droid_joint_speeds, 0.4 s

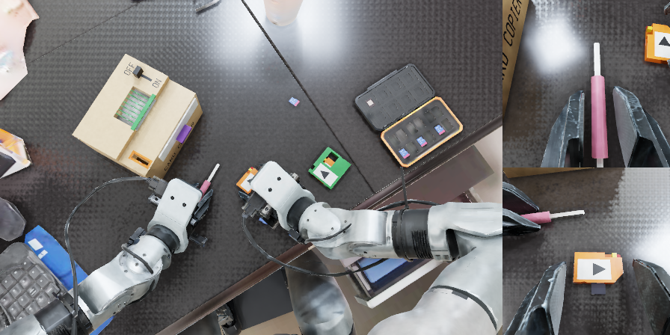R joints -31 -58 78 -18 60 -5 -31, 257 -86 19, 70 41 -58, 50 -86 0, 49. L joints -48 50 -83 -11 -61 9 18, 272 -1 10, 51 -62 -59, -77 -64 0, 19. Camera 142 -47 720, 19 -6 -98, -35 -94 -1

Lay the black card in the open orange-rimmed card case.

[0.23, -0.66, 0.05, -0.61, -0.09, -0.15, -0.03, 0.40, -0.20, 0.03, 0.03, -0.34, -0.13, 0.21, 0.09, 0.49]
